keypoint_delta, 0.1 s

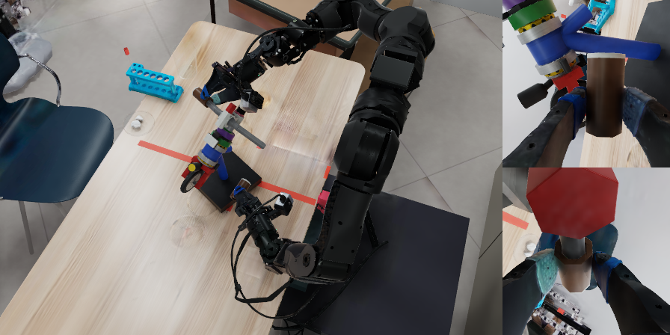R -103 962 839, -79 55 -25, -50 -83 -24, 25. L -28 1117 677, -42 11 90, 31 95 3, 25. Camera 1240, 0 83 56, 100 0 0

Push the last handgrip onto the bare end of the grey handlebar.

R500502500489480494513522506 L479487499531478512552524517
